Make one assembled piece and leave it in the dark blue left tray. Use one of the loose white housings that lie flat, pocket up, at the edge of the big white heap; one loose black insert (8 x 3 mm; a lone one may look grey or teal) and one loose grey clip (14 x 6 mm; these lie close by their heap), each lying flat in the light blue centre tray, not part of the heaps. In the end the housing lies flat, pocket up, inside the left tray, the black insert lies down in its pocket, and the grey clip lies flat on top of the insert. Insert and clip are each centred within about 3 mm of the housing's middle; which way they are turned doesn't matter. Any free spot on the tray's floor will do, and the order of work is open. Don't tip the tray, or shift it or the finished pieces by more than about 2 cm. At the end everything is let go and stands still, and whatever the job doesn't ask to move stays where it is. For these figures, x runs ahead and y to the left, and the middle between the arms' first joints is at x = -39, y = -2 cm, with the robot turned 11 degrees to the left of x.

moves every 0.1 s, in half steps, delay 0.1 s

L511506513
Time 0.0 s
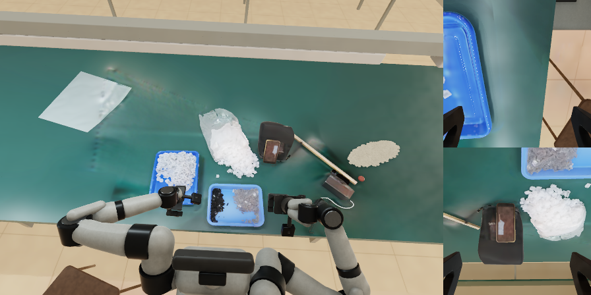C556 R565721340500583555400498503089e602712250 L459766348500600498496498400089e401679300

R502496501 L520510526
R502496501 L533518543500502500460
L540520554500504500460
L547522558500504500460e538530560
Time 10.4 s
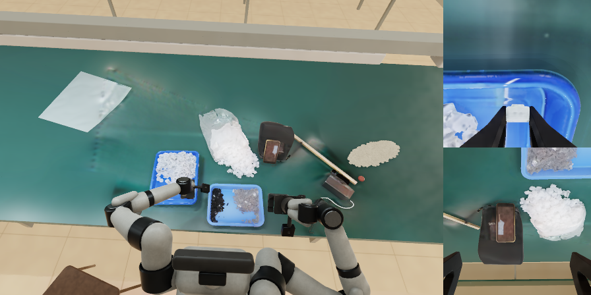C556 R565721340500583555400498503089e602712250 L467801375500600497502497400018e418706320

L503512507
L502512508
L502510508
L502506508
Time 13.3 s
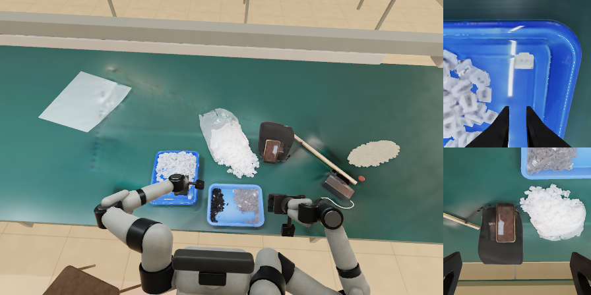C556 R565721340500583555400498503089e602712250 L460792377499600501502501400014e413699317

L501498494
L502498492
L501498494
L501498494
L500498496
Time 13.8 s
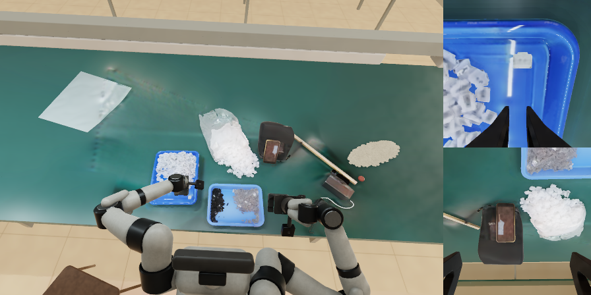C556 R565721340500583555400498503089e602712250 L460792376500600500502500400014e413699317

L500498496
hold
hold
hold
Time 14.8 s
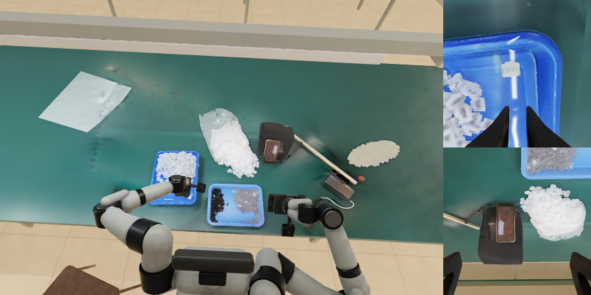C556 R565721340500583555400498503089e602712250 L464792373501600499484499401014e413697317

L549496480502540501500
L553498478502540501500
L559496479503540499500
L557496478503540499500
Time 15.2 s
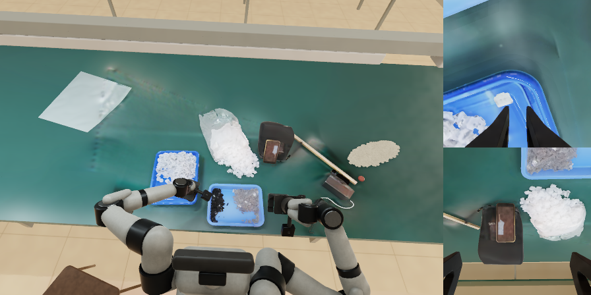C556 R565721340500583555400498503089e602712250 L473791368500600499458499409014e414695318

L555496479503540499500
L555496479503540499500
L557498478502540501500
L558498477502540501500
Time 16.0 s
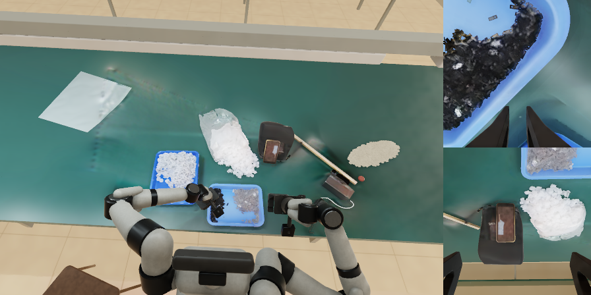C556 R565721340500583555400498503089e602712250 L494790357502600499417501444014e421695323

L551500481502538501500
L552502480502540501500
L551502481503540499500
L549508480502538501500
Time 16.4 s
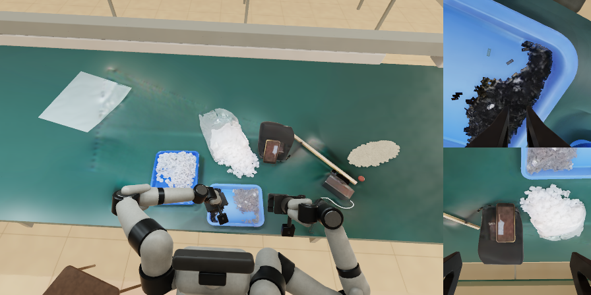C556 R565721340500583555400498503089e602712250 L504789352502600499405501469014e426696326

L543510484503536502500
L527510490503524502500
L519514495503522499500
L514520499503524499500
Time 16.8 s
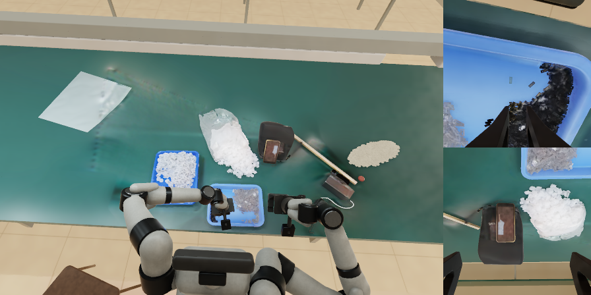C556 R565721340500583555400498503089e602712250 L510791348501600499401501488014e431697329

L516520496502524501500
L518518497501520498500
L513518501501516498500
L506518501501512498500
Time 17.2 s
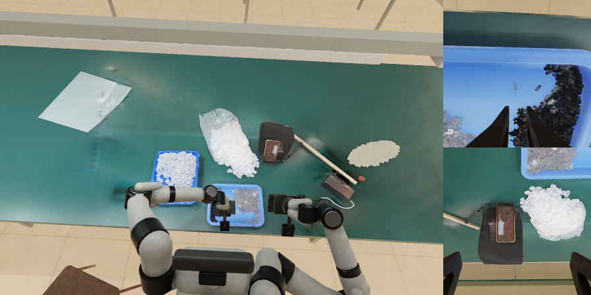C556 R565721340500583555400498503089e602712250 L511794348499600500400499501014e434698330

L507516500501510498500
L508512498501508498500
L507514500
L505516499
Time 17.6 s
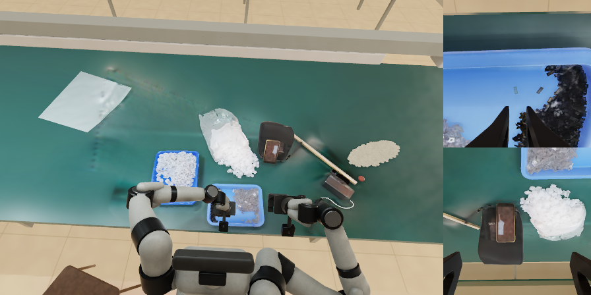C556 R565721340500583555400498503089e602712250 L511795348499600500400499506014e436699331

L505516499
L505510499
L505506499
L504506500
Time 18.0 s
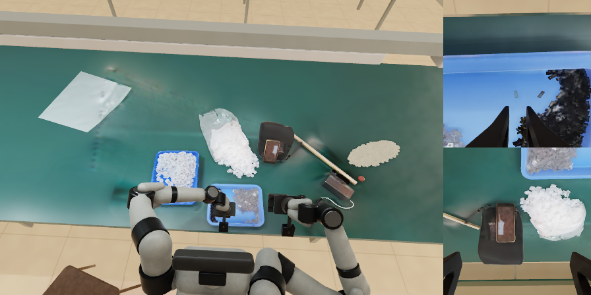C556 R565721340500583555400498503089e602712250 L511797348499600500400499506014e436700331

L504506500
L504506500
L503504499
L503502499
hold
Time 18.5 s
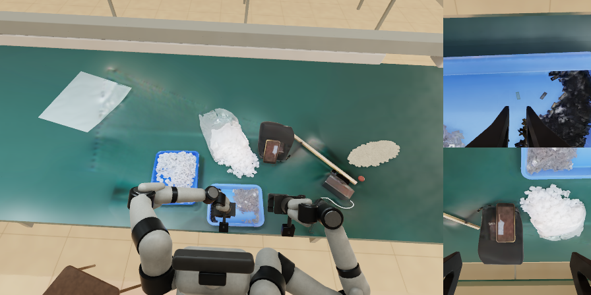C556 R565721340500583555400498503089e602712250 L512797348500600500400500506014e436701330

hold
L500510500500490500500
L498518499500480500500
L498522496500474500500
L496522495498474499500
L498518496498484499500
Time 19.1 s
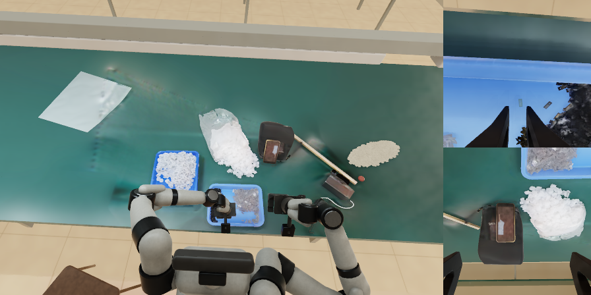C556 R565721340500583555400498503089e602712250 L512801348501600501400501493014e436704330

L496516495497494501500
L496510500
L495510501
L500506500
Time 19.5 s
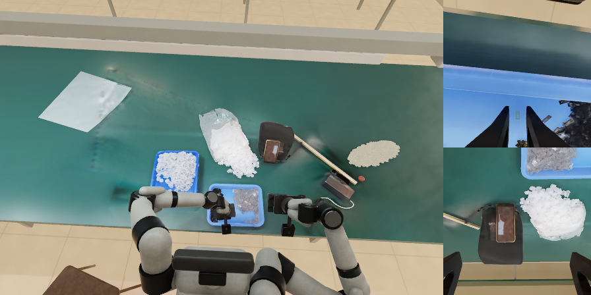C556 R565721340500583555400498503089e602712250 L512803347501600500400501491014e436705329

L500506500
L500506500500498500495
L500506500500498500495
L500506500500498500495
L498504499500498500495
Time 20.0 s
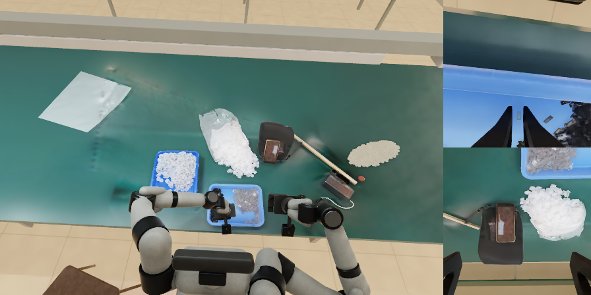C556 R565721340500583555400498503089e602712250 L512803348501600500400501491007e436706329

L497504498499498502495
L494504499
L494504499
L496504500
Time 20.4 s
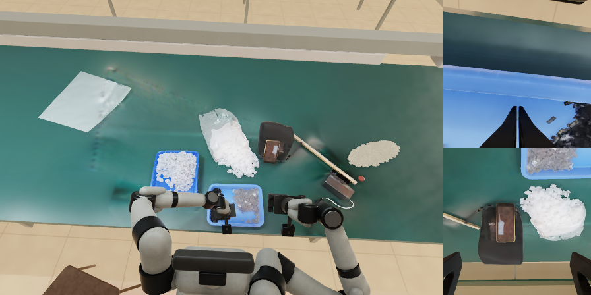C556 R565721340500583555400498503089e602712250 L513803347502600500400502491001e436705329

L496504500
L496490500
L496480500
L497454501
L498432503
L497428505
L497434510
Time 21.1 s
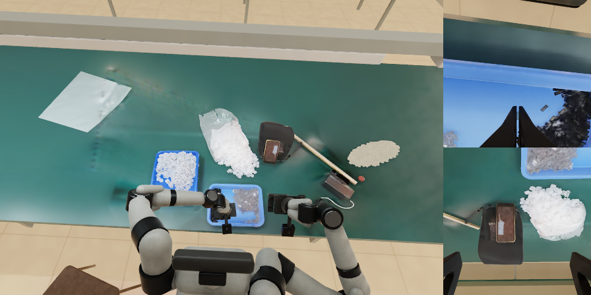C556 R565721340500583555400498503089e602712250 L513794346501600499400501491001e434701329

L495460509
L498480508
L496492502
L496492502
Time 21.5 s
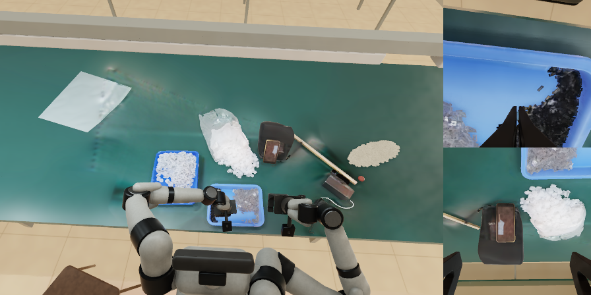C556 R565721340500583555400498503089e602712250 L512790347501600499400501491001e433698329

L497492501
L499492502
L501494503
L501496503
hold
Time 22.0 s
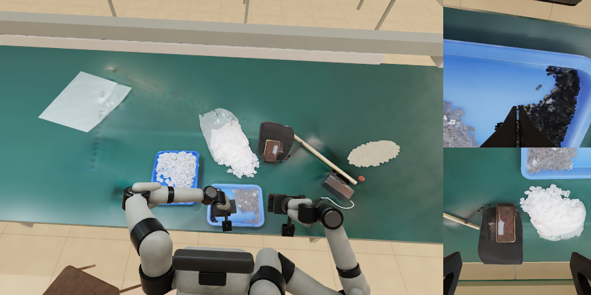C556 R565721340500583555400498503089e602712250 L512790347501600499400501490001e432697329

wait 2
L485498510
L470498519501502498500
L450500533
L440504538501504498500
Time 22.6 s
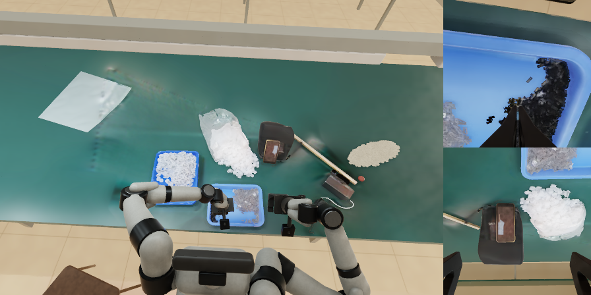C556 R565721340500583555400498503089e602712250 L507789349501600499400501491001e430695328

L455504532
L453504532
L450502533501504498500
L431502545502504501500
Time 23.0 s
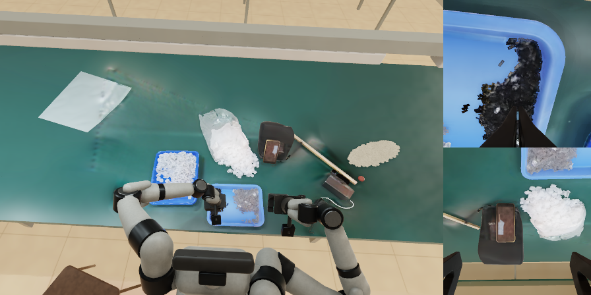C556 R565721340500583555400498503089e602712250 L498789355501600499400501492001e426692326

L426504549
L432504543
L433502542503504499500
L431504540
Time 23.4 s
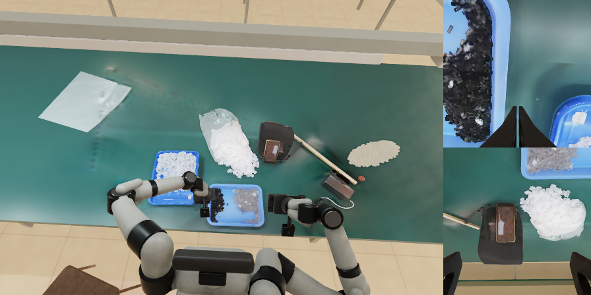C556 R565721340500583555400498503089e602712250 L485789363501600499400500494001e423690325

L432504543500504500500
L440504538
L445512533
L453522523500504500500
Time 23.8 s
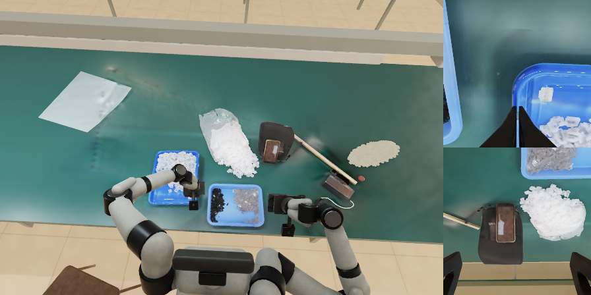C556 R565721340500583555400498503089e602712250 L473789372500600500400500496001e421689324

L458524519
L481518505
L493522500
L497526501499504497500
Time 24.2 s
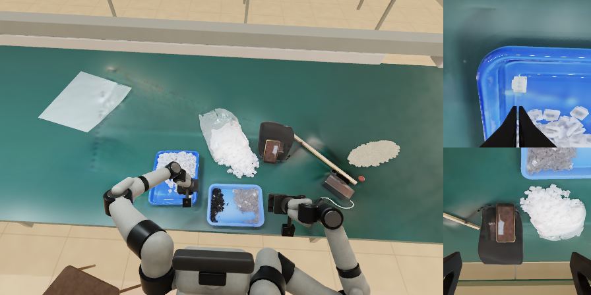C556 R565721340500583555400498503089e602712250 L467792375500600501400500496001e421690324

L496532500
L499528497
L504520498
L504516498
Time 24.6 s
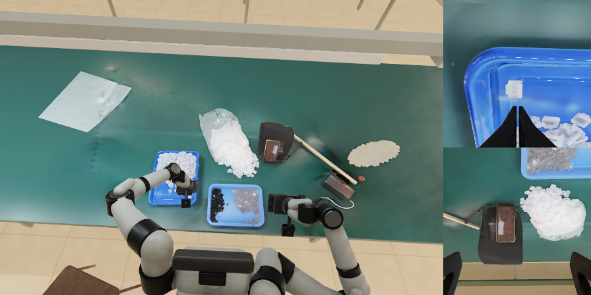C556 R565721340500583555400498503089e602712250 L466796376500600501400500496001e422693325

L504516498
L504516498
L506518494
L505518496
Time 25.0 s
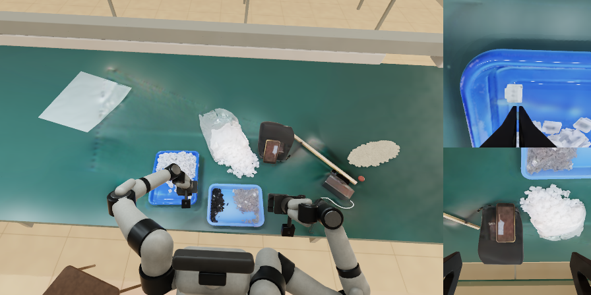C556 R565721340500583555400498503089e602712250 L466798376500600501400500496001e423694325

L504514498
L504510498
L504506498
L504506498
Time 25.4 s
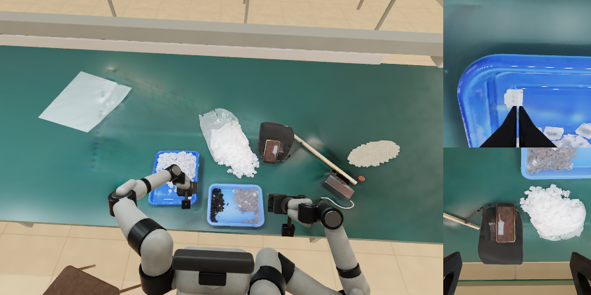C556 R565721340500583555400498503089e602712250 L466799375500600500400500496001e423695325

L504506498
L504506498
L504504498
L501502498
hold
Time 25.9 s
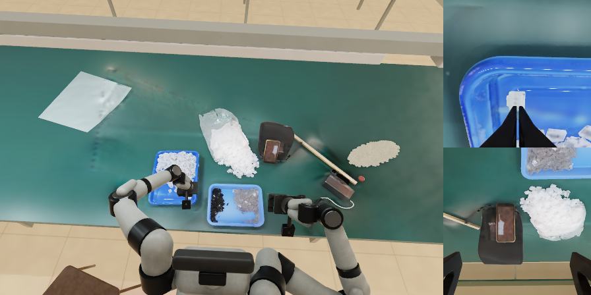C556 R565721340500583555400498503089e602712250 L466800375501600500400501497001e423695325

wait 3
L502504497
L503506495
L502508492
L502508492
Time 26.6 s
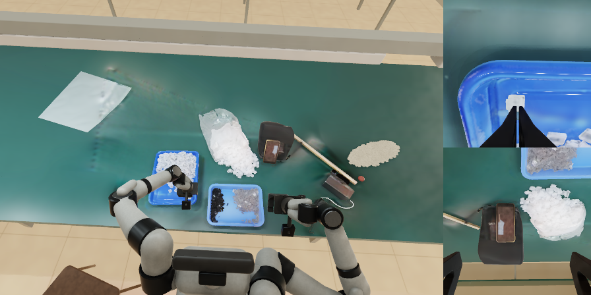C556 R565721340500583555400498503089e602712250 L466801375501600500400500497001e423696325

L501508494
L502508497
L501506498
L503504499
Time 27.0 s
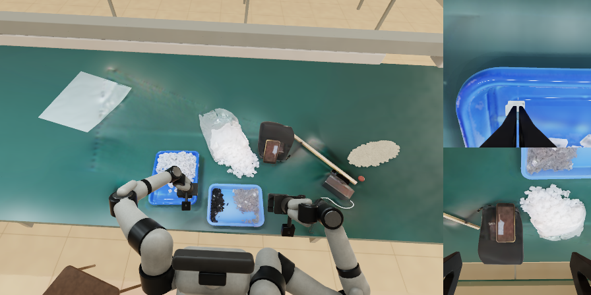C556 R565721340500583555400498503089e602712250 L466802374501600499400501498001e423696325

hold
hold
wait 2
L501502498500502500510
L501502498500502500510
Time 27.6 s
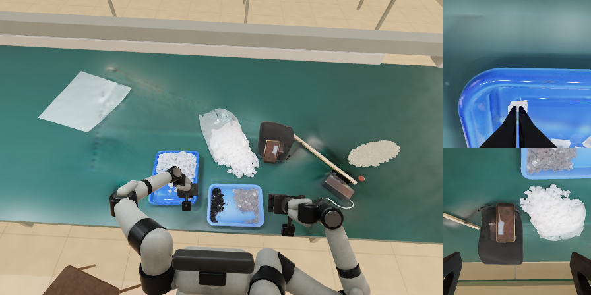C556 R565721340500583555400498503089e602712250 L467802374501600500400501498003e423696325

L499500497500500500508
hold
hold
hold
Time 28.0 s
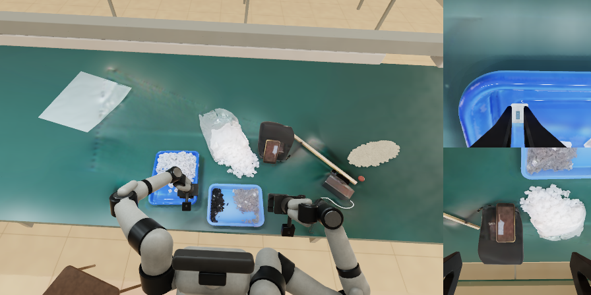C556 R565721340500583555400498503089e602712250 L467802374501600500400501499009e423696325

L500480500
L499460502
L514440497500502500511
L525428494501504503511
L547452479501506503507
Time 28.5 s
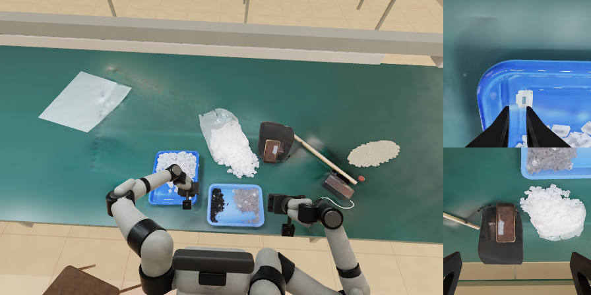C556 R565721340500583555400498503089e602712250 L470793372502600499400502500019e422692325

L558476477501506503500
L564490471499506502500
L551492477
L555494479500506500500
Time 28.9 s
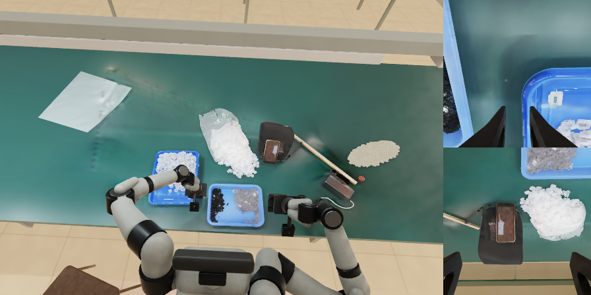C556 R565721340500583555400498503089e602712250 L481790367502600499400502503019e424690325

L558496477502506501500
L575496468500508500500
L560496473
L552498475
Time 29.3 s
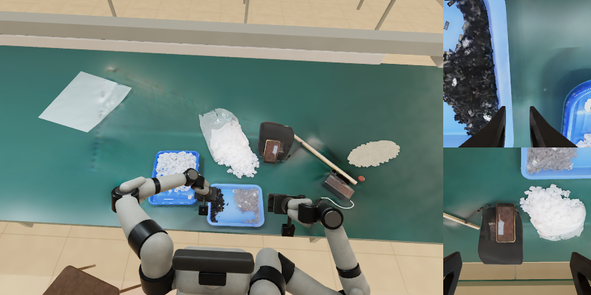C556 R565721340500583555400498503089e602712250 L492789364502600500400502507019e427692327

L557500471499504502500
L575500464498508499500
L560498470498508499500
L554498472
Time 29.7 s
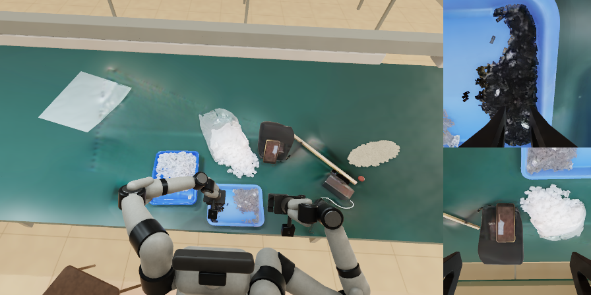C556 R565721340500583555400498503089e602712250 L503789359502600501400502510019e432694330

L557500471499504502500
L575498464498508499500
L559498468498506499500
L555498470497506501500
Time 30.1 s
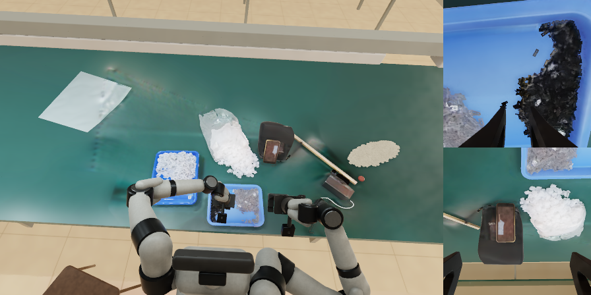C556 R565721340500583555400498503089e602712250 L514789355502600501401502512019e438697332

L558500469499506502500
L571498463497508501500
L566504467499508502500
L555508475
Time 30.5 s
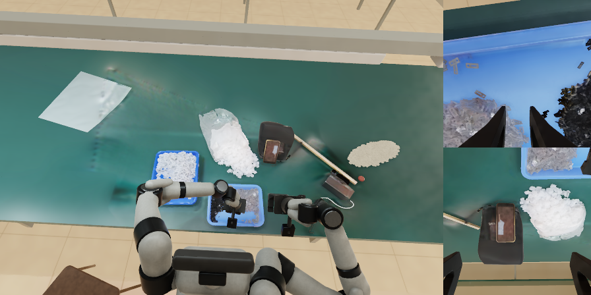C556 R565721340500583555400498503089e602712250 L526789349502600500401502517019e444700334

L546510478499504502500
L525506489
L515512495501504503500
L512518496
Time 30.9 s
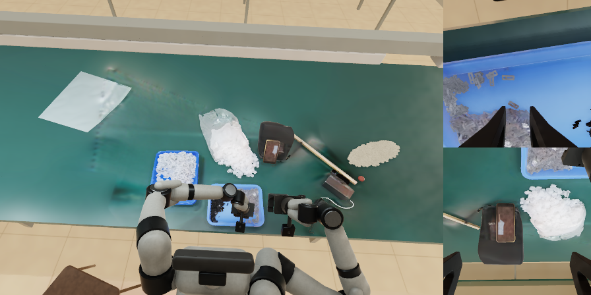C556 R565721340500583555400498503089e602712250 L533790346502600499402502518019e450704334

L512522491
L512516491502504501500
L508512498
L504512500
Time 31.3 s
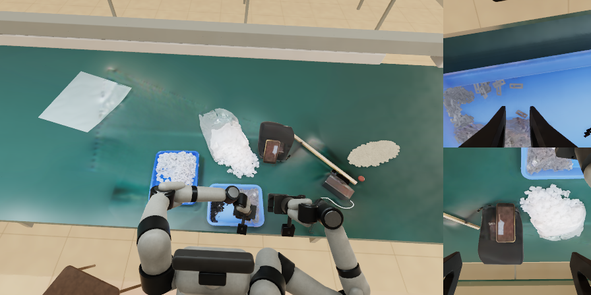C556 R565721340500583555400498503089e602712250 L535794344501600500402501520019e453706334

L500512500
L498512499
L502512501
L503512502
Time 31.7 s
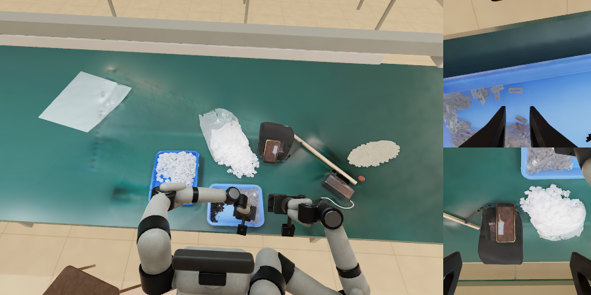C556 R565721340500583555400498503089e602712250 L535796345500600500402500520019e454707334

L503510499
L501506498
hold
hold
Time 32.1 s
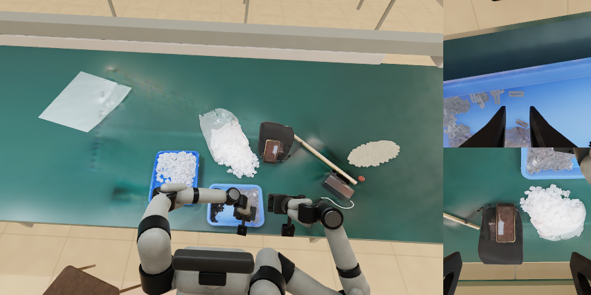C556 R565721340500583555400498503089e602712250 L535797345501600500402500520019e454708334

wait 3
L501510498
L500518496
L499522495
L501522494
L501518498
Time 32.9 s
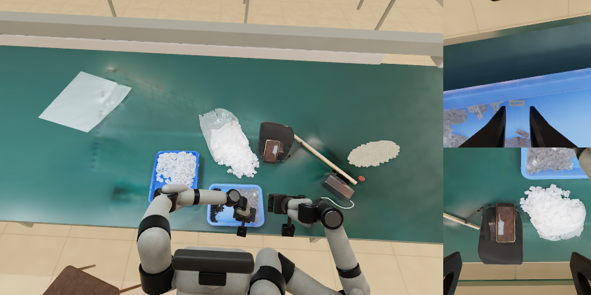C556 R565721340500583555400498503089e602712250 L535801344500600500402500520019e455710333

L502516497
L503512499
L503508499
L500506500
